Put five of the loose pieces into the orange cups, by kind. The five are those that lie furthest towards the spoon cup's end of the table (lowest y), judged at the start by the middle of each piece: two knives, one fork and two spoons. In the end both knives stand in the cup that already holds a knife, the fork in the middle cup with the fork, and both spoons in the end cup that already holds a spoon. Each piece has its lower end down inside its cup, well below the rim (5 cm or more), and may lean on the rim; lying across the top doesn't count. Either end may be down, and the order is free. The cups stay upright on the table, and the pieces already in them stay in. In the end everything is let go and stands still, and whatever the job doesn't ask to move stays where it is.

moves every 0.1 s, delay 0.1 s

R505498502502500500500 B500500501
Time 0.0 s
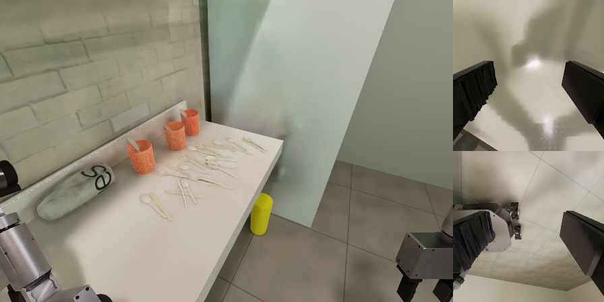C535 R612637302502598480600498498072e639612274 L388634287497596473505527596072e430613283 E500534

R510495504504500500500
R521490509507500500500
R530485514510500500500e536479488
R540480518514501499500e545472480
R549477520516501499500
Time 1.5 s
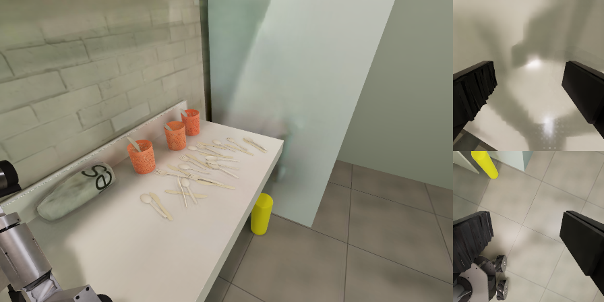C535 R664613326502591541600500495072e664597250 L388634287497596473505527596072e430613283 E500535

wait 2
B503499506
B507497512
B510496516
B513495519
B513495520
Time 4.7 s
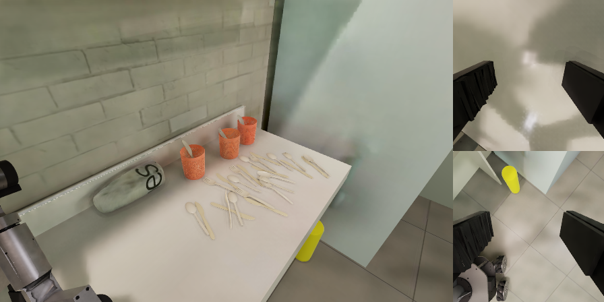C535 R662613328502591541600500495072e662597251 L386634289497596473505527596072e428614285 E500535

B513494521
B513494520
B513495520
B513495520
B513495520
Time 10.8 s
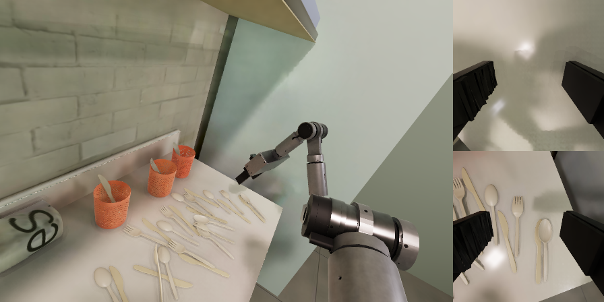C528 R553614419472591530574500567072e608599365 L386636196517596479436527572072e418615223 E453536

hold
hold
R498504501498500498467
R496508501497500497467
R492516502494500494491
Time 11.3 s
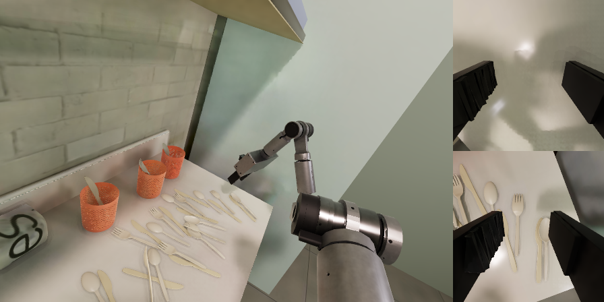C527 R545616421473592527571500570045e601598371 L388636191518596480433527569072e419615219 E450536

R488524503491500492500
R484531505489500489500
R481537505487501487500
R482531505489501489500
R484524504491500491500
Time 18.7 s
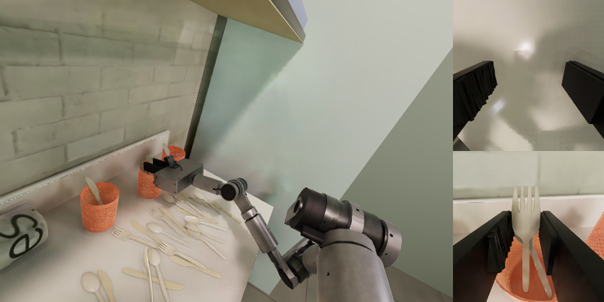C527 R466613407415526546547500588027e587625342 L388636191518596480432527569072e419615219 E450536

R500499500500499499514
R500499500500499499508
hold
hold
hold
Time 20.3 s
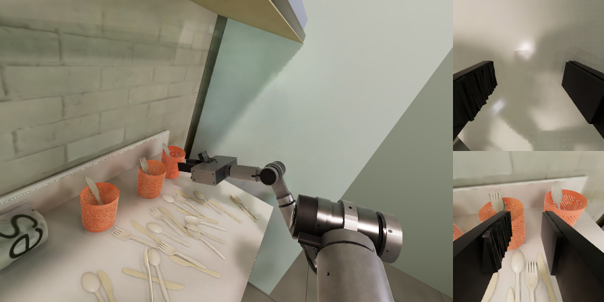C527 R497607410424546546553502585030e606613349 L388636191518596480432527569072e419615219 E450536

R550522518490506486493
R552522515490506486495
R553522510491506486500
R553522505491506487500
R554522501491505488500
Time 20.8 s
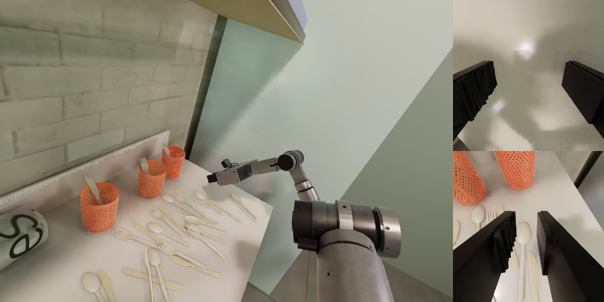C527 R525620418445572542563502578022e617602353 L388636191518596480432527569072e419615219 E450536

R555522498491505488500
R553523499491504487500
R551524501490503487500
R542521502490502489500
R533518504491501490500
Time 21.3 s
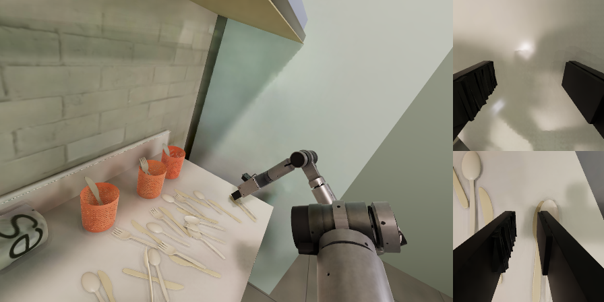C527 R551632418466588532569501573022e625595350 L388636191518596480432527568072e419615219 E450536

R522512504494501493500
R512507503497500496500
R505504501
hold
hold
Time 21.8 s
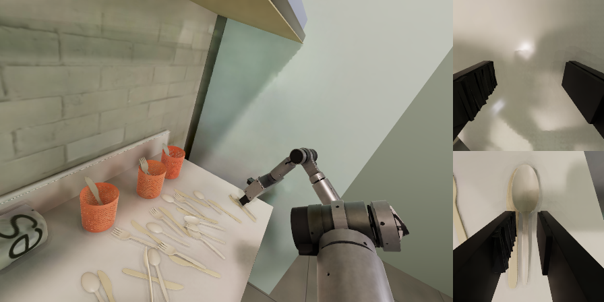C527 R562637419476594523569500572022e626590354 L388636191518596480432527569072e419615219 E450536

hold
R501501500497500498500
R501502499495500496500
R500503499492500491500
R500505498488500487500
R499504500488500487500
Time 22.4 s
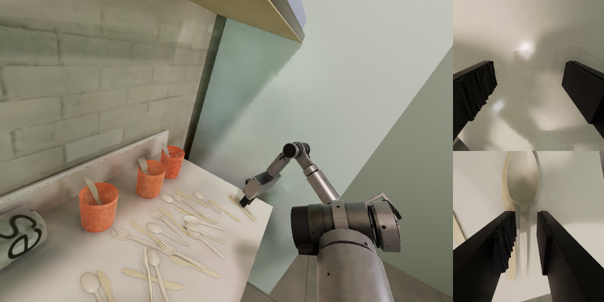C527 R563639418486598513570500572022e623585361 L388636191518596480432527568072e419615219 E450536

R499504500489500489500
R499506501494500494500
R499507501
R499504500500500499495
R500501500500500499495
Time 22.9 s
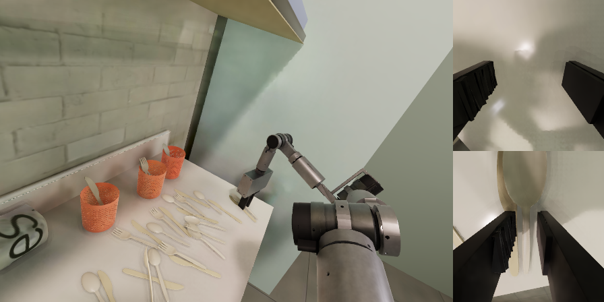C527 R563642418500600500569500572021e616579373 L388636191518596480432527568072e419615219 E450536

R500500500500500500495
R500500500500500500495
R500500500500500500495
R500500500500500500495
R500500500500500500495
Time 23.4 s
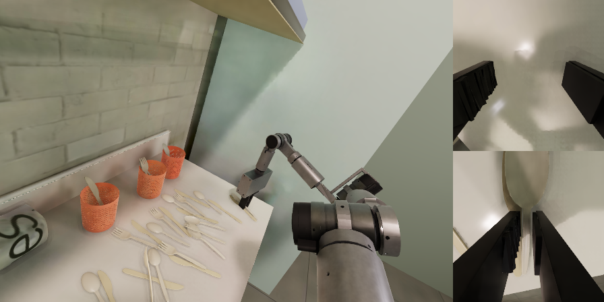C527 R563642418500600500569500572012e615579373 L388636191518596480432527568072e419615219 E450536

R500500500500500500495
R500500500500500500495
R500500500500500500495
R500500500500500500495
R500500500500500500508
R500494500
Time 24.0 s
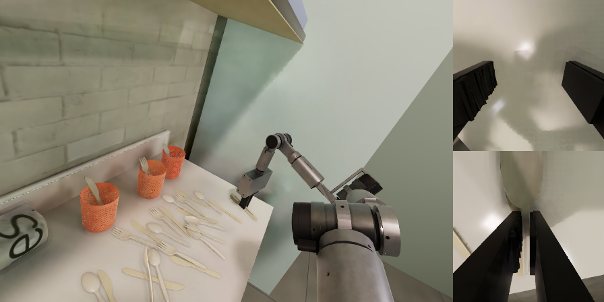C527 R563642418500600500569500572007e615579373 L388636191518596480432527568072e419615219 E450536

R500487500
R500486500
R500486500
R500492500
hold
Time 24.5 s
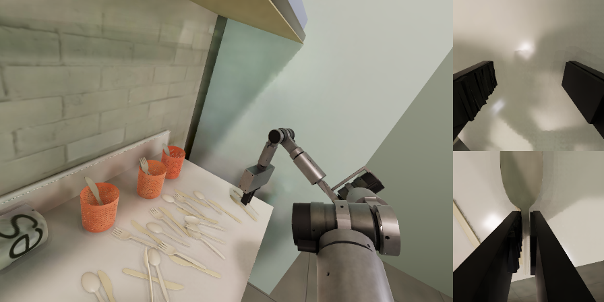C527 R562637418500600500570500572008e615577374 L388636191518596480432527568072e419615219 E450536

hold
hold
R495497502501500501500
R491495503502500503500
R480489507505499506500
R470484510507499508500
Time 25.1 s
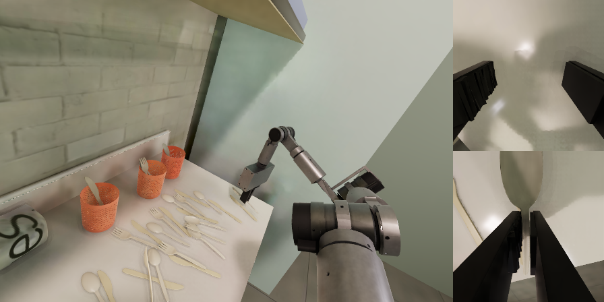C527 R561635419499600501569500572008e615577374 L388636191518596480432527568072e419615219 E450536

R460479512509499510500
R452475515511499512500
R449473516511498513500
R449472516511498513500
R449472516512499513500
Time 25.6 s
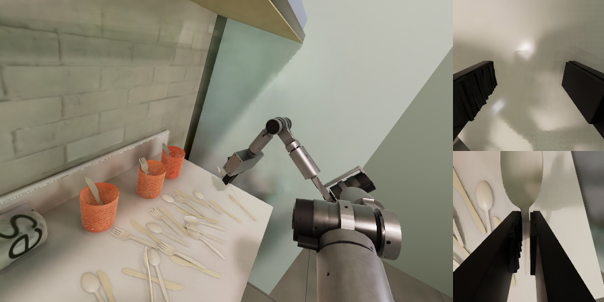C527 R538624426478596519568501573008e610579377 L388636191518596480432527568072e419615219 E450536

R449472515512499513500
R449472515512498513500
R450472516512498512500
R450471516511499513500
R449472515511499513500e479509508
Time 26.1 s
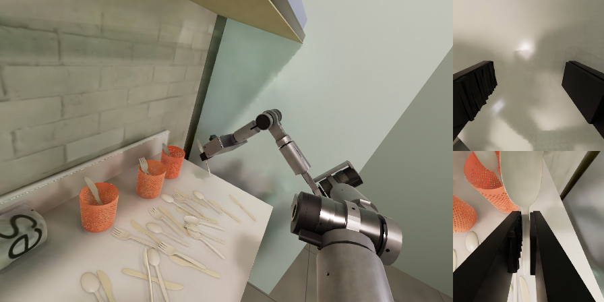C527 R507607436453579540566501576008e602580382 L388636191518596480432527568072e419615219 E450536

R449475515511498512500e474513508
R447476516511498512500
R455484514508499510500
R462490511506499508500
R474495507504499505500
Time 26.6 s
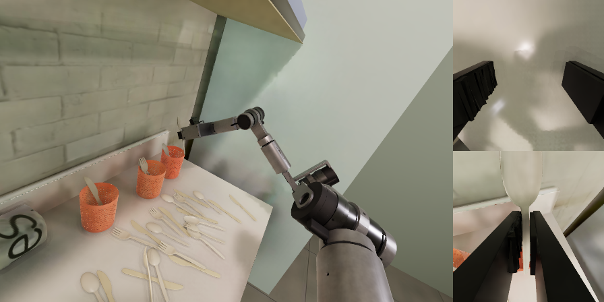C527 R481596444438559552564500577008e589585386 L388636191518596480432527568072e419615219 E450536

R484497503502500503500
R493499502
R498499500
hold
hold
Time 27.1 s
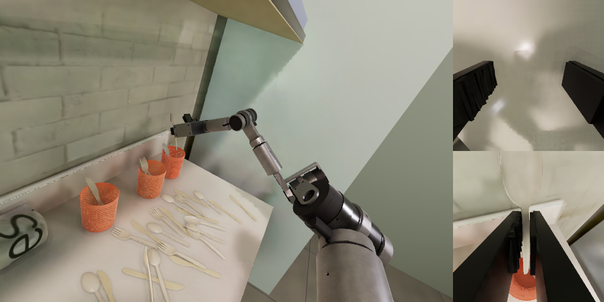C527 R475596446435555553564500577008e583589386 L388636191518596480432527568072e419615219 E450536

hold
R500504500
R501508500
R502519499
R503528498
R504534497
R504536497
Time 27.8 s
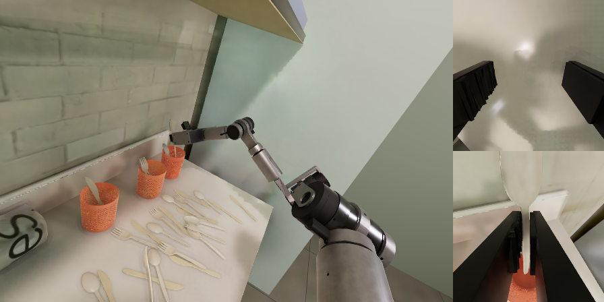C527 R476605445435554553564500577008e586592383 L388636191518596480432527568072e419615219 E450536

R504529497
R503522497
R502515499
R501511499
R501506499
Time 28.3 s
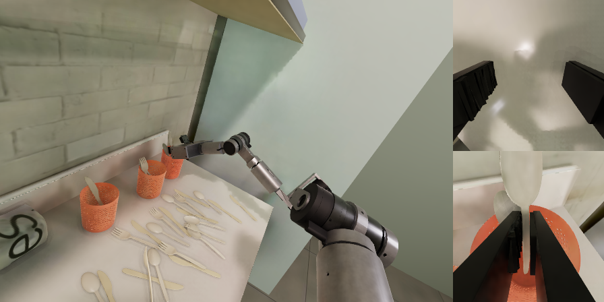C527 R477617444435554553564500577008e590596379 L388636191518596480432527568072e419615219 E450536

hold
hold
hold
hold
R500499500500499500527
R500499500500500500527
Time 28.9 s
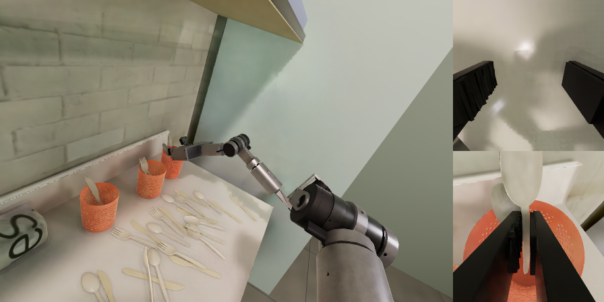C527 R477618444435555553563500577018e590597379 L388636191518596480432527568072e419615219 E450536

R500500501500500500505
hold
hold
hold
R502496498
R505492495
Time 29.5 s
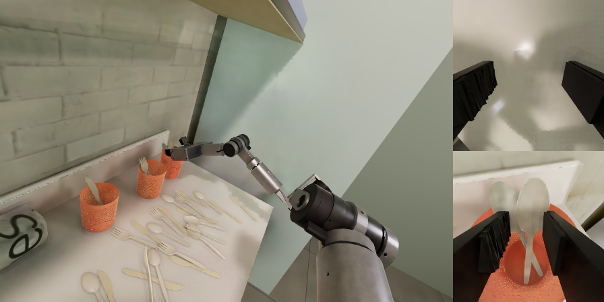C527 R477618444435555553563500577034e591596379 L388636191518596480432527568072e419615219 E450536

R512483491
R517477487
R523470482500500498500
R529465478499500497500
R529492481492500489500
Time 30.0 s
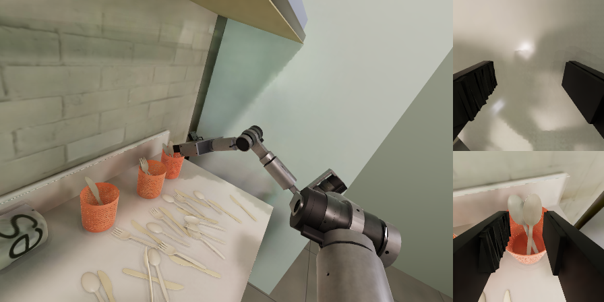C527 R486605437436556552563500577034e598588380 L388636191518596480432527568072e419615219 E450536

R526520484485499481500
R519528489484499480506
R514531493485499480506
R513531493484499480500e456516512
R510530492484499481500
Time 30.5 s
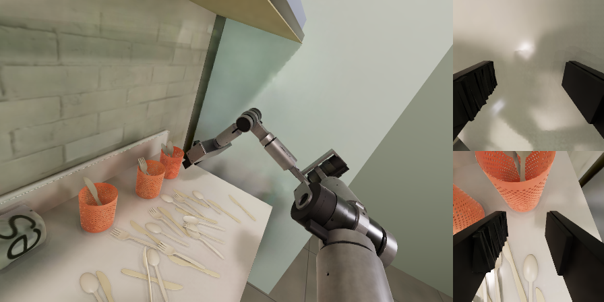C527 R500619429463587532563499578040e593577388 L388636191518596480432527568072e419615219 E450536

R512531489484499483500
R518532487484499482500
R521526487487499485500
R521520486490500489500
R516513491494500493500e491511495
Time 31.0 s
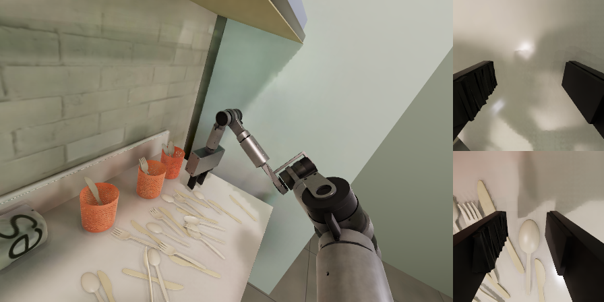C527 R511636422494600504561500579040e574585389 L388636191518596480432527568072e419615219 E450536

R509508495497500496500e493511495
R504505496
hold
hold
hold
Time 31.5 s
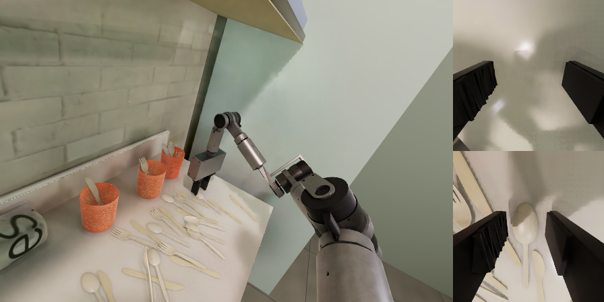C527 R514639420500600500561500579040e572588388 L388636191518596480432527568072e419615219 E450536

hold
R500505500
R501511500
R502511499
R501510499
R500506500500500500495
R501501500500500500495e498505497
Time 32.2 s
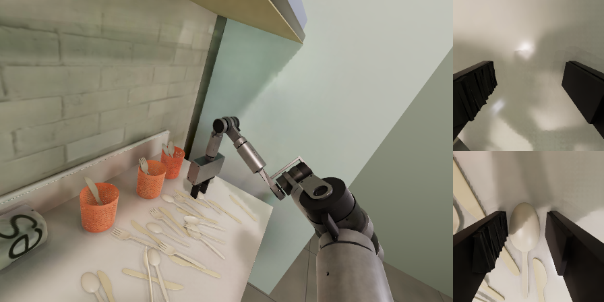C527 R515643420500600500561500579039e573590387 L388636191518596480432527568072e419615219 E450536

R501500500500501500495e498504498
R499501499500500500495
R500500500500500500495
R500500500500500500495
R500500500500500500495
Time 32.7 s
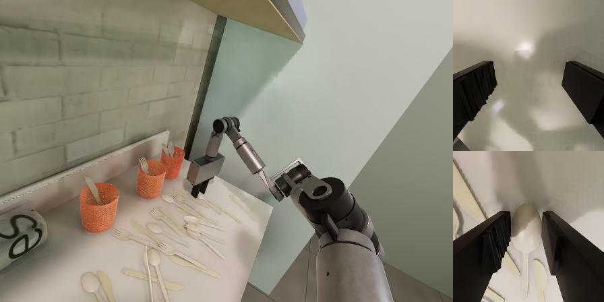C527 R515643420500600500562500579032e573591387 L388636191518596480432527568072e419615219 E450536

R500500500500500500495
R501500500500500500495
R500493500500500500508
R500486500
R500483501
R500483501
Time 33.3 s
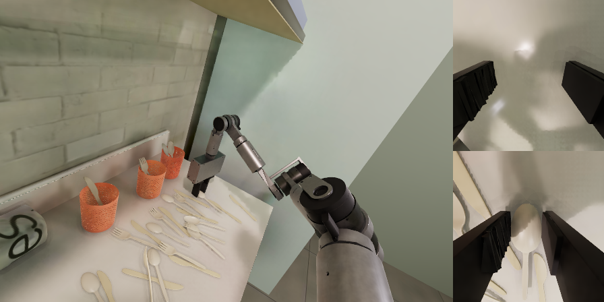C527 R515640420500600500561500579032e572590387 L388636191518596480432527568072e419615219 E450536

R499490500
R499497500e496503498
Re497504498
hold
hold
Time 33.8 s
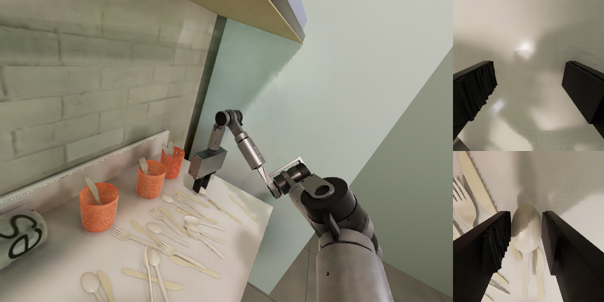C527 R515636420500600500562500579032e571589388 L388636191518596480432527568072e419615219 E450536

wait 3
R498497502501500502500
R497495503502500504500
R494489504504499507500
R492482506507499510500
R490476509510499513500
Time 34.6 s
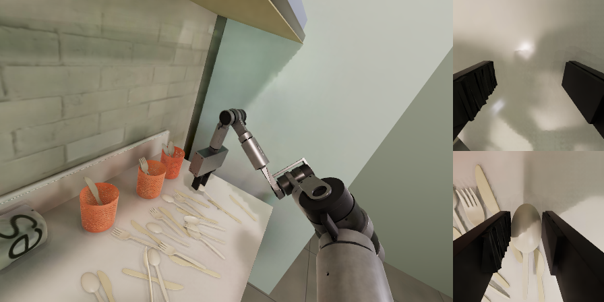C527 R512632421491599505561502580032e575589387 L388636191518596480432527568072e419615219 E450536

R488472510511498515500e525498495
R488471510511498516500e526499493
R488471510511499517500
R489471510511499516500
R488471510512498516500
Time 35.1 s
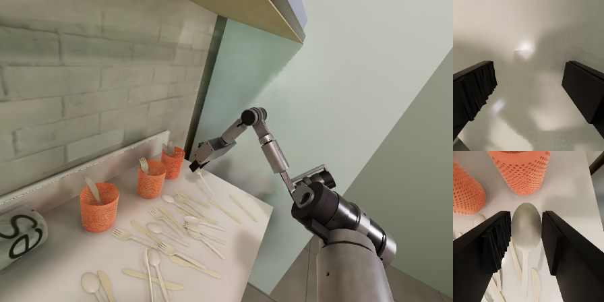C527 R504616427460588525558503582032e588588384 L388636191518596480432527568072e419615219 E450536

R487471510512498517500
R488470511511499517500
R488471510511499517500
R487471510511498517500
R486471510511498517500
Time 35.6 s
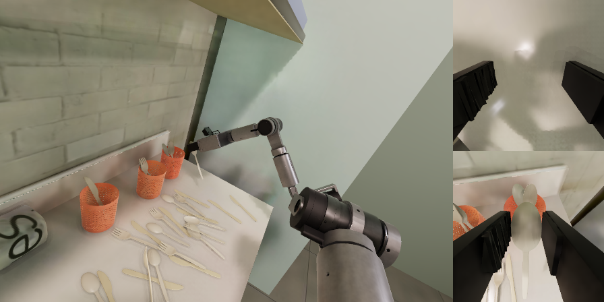C527 R496598433433562541554502584032e594597376 L388636191518596480432527568072e419615219 E450536

R486470510511499517500
R482473513511498517500
R479475516511498517500
R477482518508499514500
R475489519506498511500
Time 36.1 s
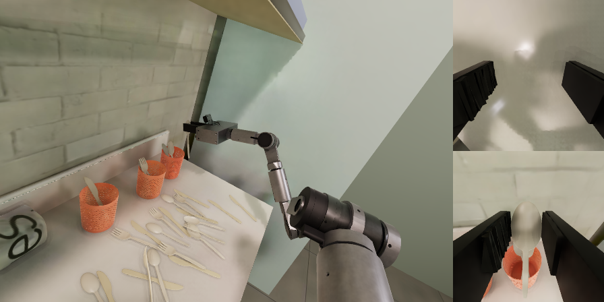C527 R488583440418530548551499586032e589608368 L388636191518596480432527568072e419615219 E450536

R481495514503498507500
R488499509501500504500e483505499
R494500504e489504499
R498499500
hold
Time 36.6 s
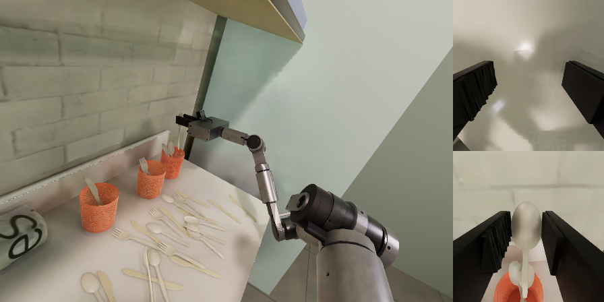C527 R479581446414518548549500587032e580612367 L388636191518596480432527568072e419615219 E450536

R501500500
hold
R501506501
R501511501
R503524500
R505536500
R505542500
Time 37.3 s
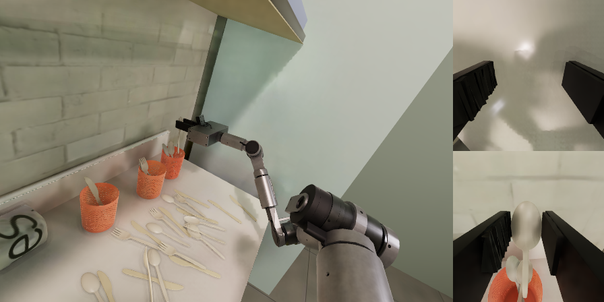C527 R480588447414517549549499587032e581615363 L388636191518596480432527568072e419615219 E450536

R505543499
R504534499
R503526500
R503518500
R502513500
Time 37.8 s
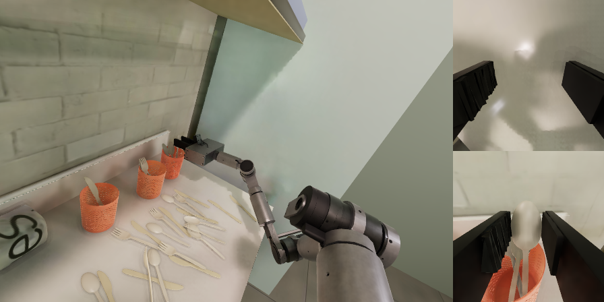C527 R482606447414517548549499587032e581621355 L388636191518596480432527568072e419615219 E450536

R501506500
hold
hold
hold
R501500500500500500514
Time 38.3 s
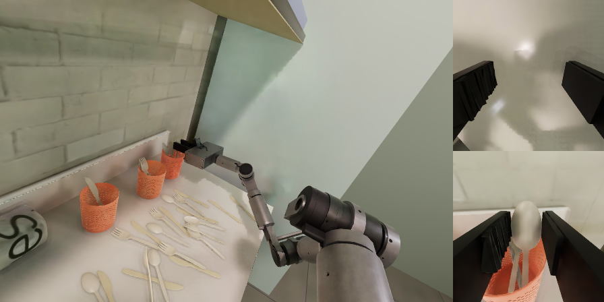C527 R482608446414518548549499587032e581621353 L388636191518596480432527568072e419615219 E450536

R501500500500500500508
hold
hold
hold
hold
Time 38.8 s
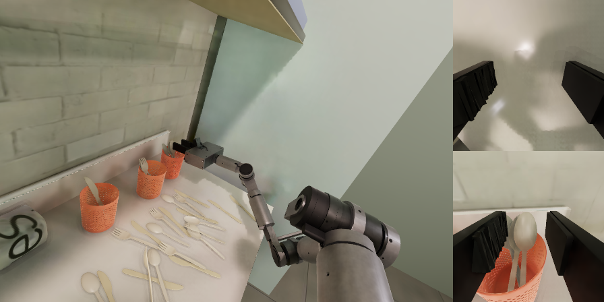C527 R482608446414518548549500587040e582621353 L388636191518596480432527568072e419615219 E450536

R504497498
R508495496
R517489491
R525484486
R536483482499500498500
R545483478497501496500
